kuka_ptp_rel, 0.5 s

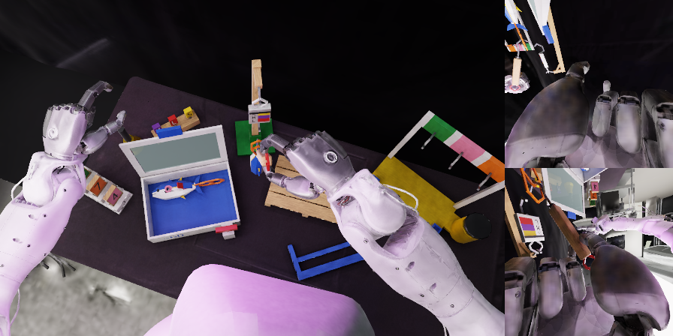R joints 75 -41 23 110 -95 5 -6, 431 76 364, 10 75 -65, -81 -32 -49, 17, tips -48 -81 193, -45 -107 194, -27 -77 97, -7 -80 91, 11 -88 81. L joints -11 -63 101 97 -98 -38 12, 484 431 311, 87 -35 -34, 48 49 73, 48, tips -53 66 196, -52 124 196, -27 77 97, -6 80 92, 12 87 83. Camera 179 28 1032, 32 10 -94, 28 -96 0

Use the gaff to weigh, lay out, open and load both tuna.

R: PTP_REL {A1 1.59, A2 2.69, A3 -0.11, A4 -4.54, A5 0.30, A6 1.27, A7 0.99}
R: GRIP(0.0)
L: GRIP(50.2)
